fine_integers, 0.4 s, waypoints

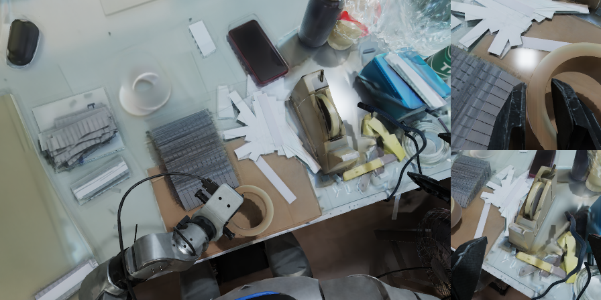R 160 -350 234, 70 42 -57, 47 -88 -8, 82. L 212 -37 77, 39 -68 -62, -86 -50 1, 18. Camera 157 1 837, 19 -6 -98, -31 -95 0
16019,-35019,23435,-24905,-5678,-12703,8220,21190,-3734,7686,21570,-12323,10434,1825

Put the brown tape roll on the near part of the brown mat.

16021,-35014,23442,-24904,-5683,-12705,8220,20725,-3792,3363,21653,-12353,10309,3422
